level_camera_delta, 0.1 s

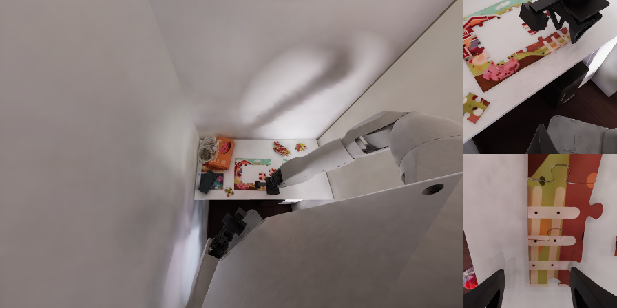R 241 948 212, 0 100 -2, 2 2 100, 50. L 47 801 59, 47 63 62, 79 1 -61, 0. Base. Head -38 65. Camera 983, 0 90 43, 100 0 0

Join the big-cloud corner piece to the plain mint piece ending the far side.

R500500500500500500499 L500500500500500500500 B492506500 E500500
